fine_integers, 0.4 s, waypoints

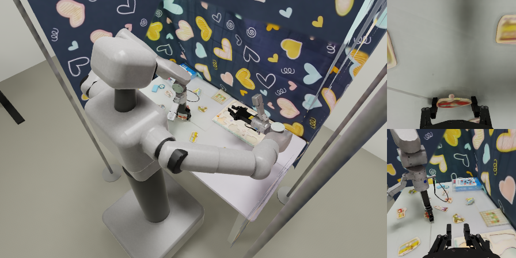R 487 -116 180, 4 98 -17, 100 -5 -7, 22. L 374 133 13, 0 0 -100, -41 91 0, 60. Camera -247 -557 1118, 43 42 -80, 70 -72 0
48747,-11554,18004,-14029,-12490,-11029,2187,37411,13343,1319,-6615,30695,18,5991

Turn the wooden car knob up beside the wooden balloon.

48635,-11448,17972,-14133,-12134,-10704,2216,37458,13291,2574,-7462,30893,-875,1940
